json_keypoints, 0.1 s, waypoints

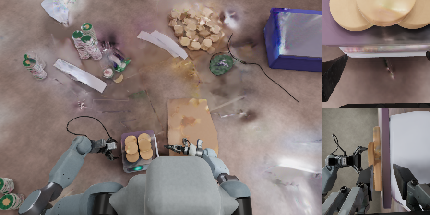R 326 0 118, 22 98 -2, 3 -3 -100, 30. L 299 309 146, 9 -50 -86, -99 -17 -1, 101. Camera 23 45 1485, 40 -1 -92, -1 -100 1
{"right": {"points": [300.3, -117.0, 120.7, 325.5, 0.8, 143.6, 327.0, -0.5, 93.2]}, "left": {"points": [288.1, 369.0, 249.2, 239.4, 298.9, 145.3, 359.1, 319.3, 146.4]}}

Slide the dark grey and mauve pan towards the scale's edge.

{"right": {"points": [302.5, -111.6, 109.7, 327.2, 5.8, 135.0, 327.4, 5.9, 85.3]}, "left": {"points": [290.5, 368.0, 241.4, 240.1, 299.8, 137.1, 360.2, 317.5, 138.0]}}
